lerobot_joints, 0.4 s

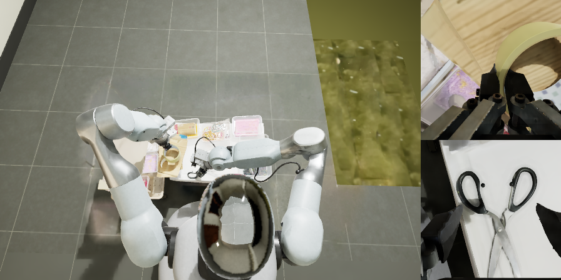R joints 21 70 -85 105 93 -42 23, 342 106 89, 11 34 -93, 96 -27 1, 72. L joints -63 -70 144 -99 -122 23 8, 426 279 114, 0 1 -100, -64 -77 0, 7. Camera 43 46 1288, 35 0 -94, 3 -100 1
{"right_j1.pos": 21.3, "right_j2.pos": 70.5, "right_j3.pos": -84.5, "right_j4.pos": 105.2, "right_j5.pos": 93.1, "right_j6.pos": -42.4, "right_j7.pos": 22.5, "right_grip.pos": 78, "left_j1.pos": -62.5, "left_j2.pos": -69.6, "left_j3.pos": 144.1, "left_j4.pos": -99.1, "left_j5.pos": -121.7, "left_j6.pos": 23.1, "left_j7.pos": 8.2, "left_grip.pos": 8}

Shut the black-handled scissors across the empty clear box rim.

{"right_j1.pos": 27.3, "right_j2.pos": 78.4, "right_j3.pos": -90.1, "right_j4.pos": 99.8, "right_j5.pos": 99.1, "right_j6.pos": -42.5, "right_j7.pos": 19.5, "right_grip.pos": 78, "left_j1.pos": -60.5, "left_j2.pos": -69.6, "left_j3.pos": 143.7, "left_j4.pos": -98.1, "left_j5.pos": -121.8, "left_j6.pos": 22.2, "left_j7.pos": 7.6, "left_grip.pos": 0}
